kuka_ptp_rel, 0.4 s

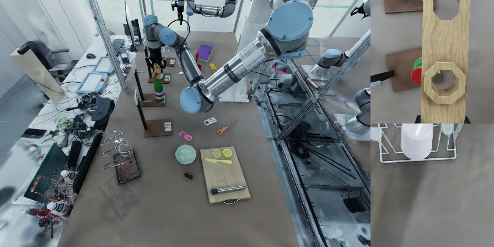R joints 93 -87 90 -91 132 -18, 518 -849 234, 5 -5 -100, 29 -96 6, 88. L joints -59 -143 -94 -61 -127 56, 609 193 338, 0 1 -100, -99 13 0, 52. Camera 403 1107 996, 1 -59 -80, -100 -4 2

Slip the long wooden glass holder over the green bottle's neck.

L: PTP_REL {A1 -0.08, A2 -1.00, A3 2.03, A4 -0.72, A5 0.68, A6 0.13}
L: GRIP(12.8)
